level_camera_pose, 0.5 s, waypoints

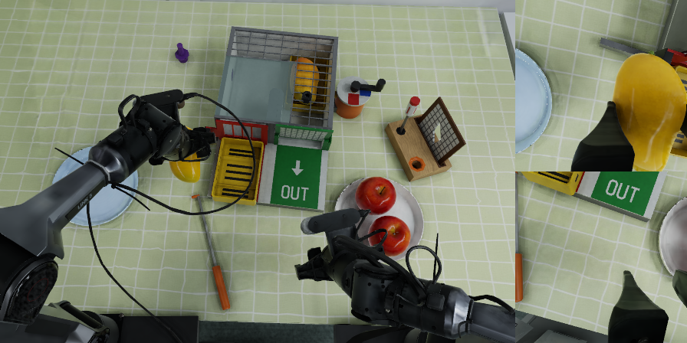R 124 734 151, -10 91 41, 97 0 24, 43. L -146 733 350, 2 95 31, 99 -7 14, 61. Camera 850, 0 92 38, 100 0 0
R531683288490591541597500524043 L464683337502595531599493514061

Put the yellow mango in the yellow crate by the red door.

R531683288489591541597500524042 L485685333504595530600498492051
